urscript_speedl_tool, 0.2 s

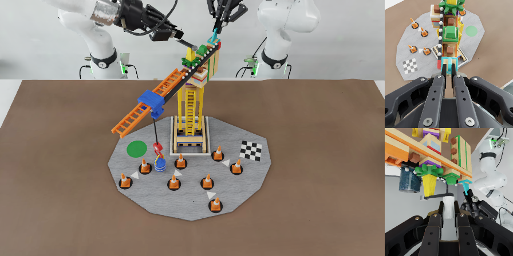R -26 440 637, 84 50 21, -25 2 97, 17. L 92 488 728, -29 82 -49, -86 1 51, 10. Camera 890, 3 81 59, 100 -3 0

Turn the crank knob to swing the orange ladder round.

speedl(in_tool([0.015, -0.036, -0.023, 0.02, -0.01, 0.01]), a=5) # right
rq_move(233) # right
speedl(in_tool([0.000, 0.000, 0.000, 0.00, 0.00, 0.00]), a=5) # left
rq_move(227) # left
